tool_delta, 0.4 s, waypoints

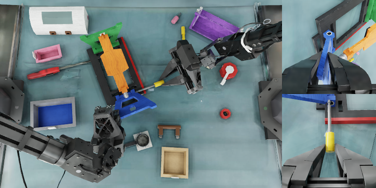R 76 754 245, -77 56 -31, -36 1 93, 13. L -74 714 127, 7 67 74, -21 -71 67, 7. Camera 783, 0 97 26, 100 0 0

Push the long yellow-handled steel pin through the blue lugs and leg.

R501505497501501500487 L500500500501499500493
